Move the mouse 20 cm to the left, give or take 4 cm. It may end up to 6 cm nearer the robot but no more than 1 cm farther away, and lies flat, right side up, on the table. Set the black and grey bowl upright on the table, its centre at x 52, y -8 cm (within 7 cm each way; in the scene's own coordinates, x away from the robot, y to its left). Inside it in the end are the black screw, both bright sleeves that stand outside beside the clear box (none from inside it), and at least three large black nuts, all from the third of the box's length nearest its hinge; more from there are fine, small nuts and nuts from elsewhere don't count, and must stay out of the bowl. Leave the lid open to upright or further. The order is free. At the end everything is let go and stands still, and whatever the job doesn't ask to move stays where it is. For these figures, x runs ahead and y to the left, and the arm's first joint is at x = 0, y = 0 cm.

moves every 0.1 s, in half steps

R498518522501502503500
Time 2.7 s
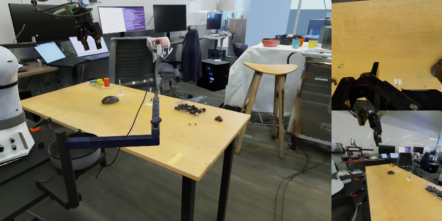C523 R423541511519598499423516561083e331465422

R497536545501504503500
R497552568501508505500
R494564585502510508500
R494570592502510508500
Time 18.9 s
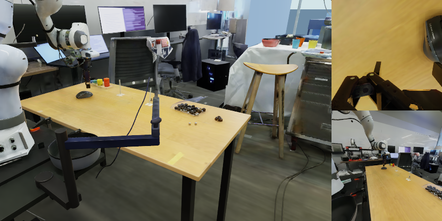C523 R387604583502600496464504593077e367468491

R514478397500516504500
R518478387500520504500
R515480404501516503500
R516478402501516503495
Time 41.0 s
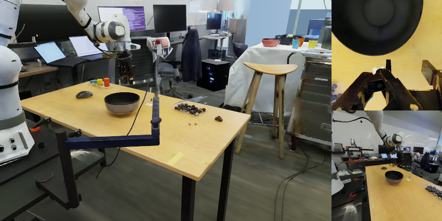C523 R450593568509599488432515572049e383472489

R549514550498470520495
R556514554498468520492
R560512559498468522500
R545508550500474519500
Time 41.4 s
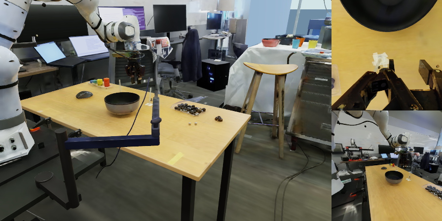C523 R460594574506599488422512561040e390479494

R548506552500474519500
R552506554500470519500
R553506557499468521493
R555508560501466522493
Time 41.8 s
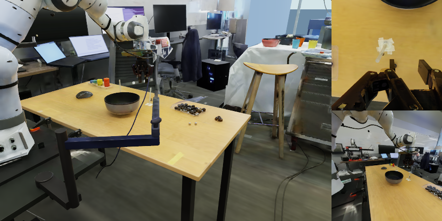C523 R469594579503599487414509551036e397488499

R552516558501466522491
R546522555503466523500
R539544548503474518500
R528558542504482516500
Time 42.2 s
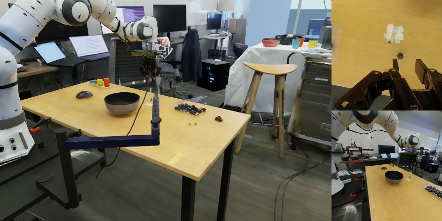C523 R478597583499599486408505540029e404500503

R514554536505488512500
R498554527505492512500
R488544521504494509500
R484538516504494509500
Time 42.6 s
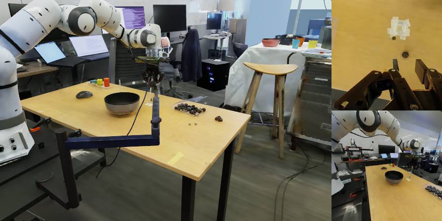C523 R481606584498599485408504538029e407508505

R484530516505494508500
R485520517505494508500
R485518517505494508500
R486516515506494506500
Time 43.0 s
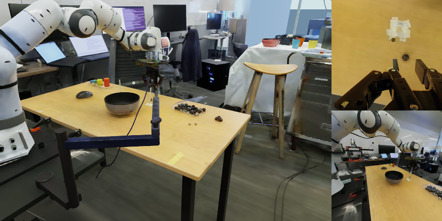C523 R480609584497599485408503538029e407510506

R486518515506494506500
R486522515506494506500
R486524512506494506500
R484520511506494506500
